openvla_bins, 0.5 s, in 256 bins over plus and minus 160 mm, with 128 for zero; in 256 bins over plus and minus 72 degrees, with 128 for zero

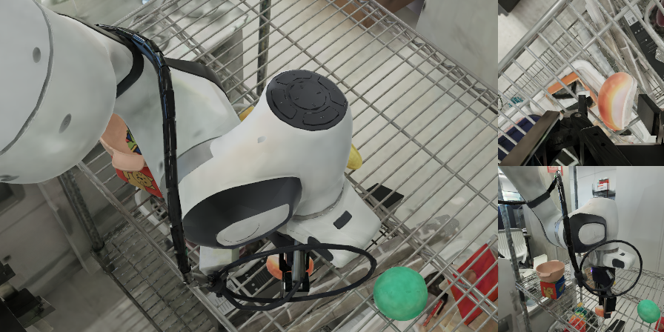R 53 126 870, 1 53 85, -2 -85 53, 54. Camera 842, 0 -50 -86

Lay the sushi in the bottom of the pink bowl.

128 128 129 128 128 128 155
